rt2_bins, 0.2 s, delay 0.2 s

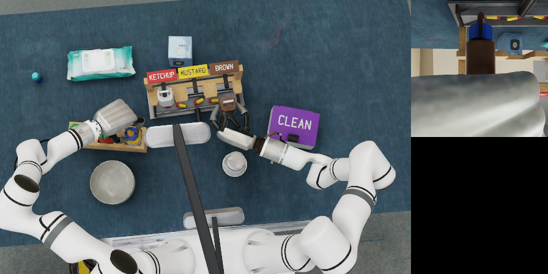R 408 -79 157, 89 2 -45, -2 100 0, 44, tips -19 92 124, -34 134 145, -32 81 87, -42 81 67, -56 83 54. L 369 208 121, -34 -25 -91, 58 -82 1, 35, tips -3 93 122, 13 128 146, 18 80 84, 35 78 77, 50 82 63. Camera 63 27 1569, 18 -2 -98, -11 -99 0

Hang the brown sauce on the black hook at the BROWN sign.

0 129 128 128 128 128 128 255 128 128 128 128 128 128 128 128 128 128 128 128 128 128 128 128 128 128 128 128 128 255 128 128 128 128 128 128 128 128 128 128 128 128 128 128 128
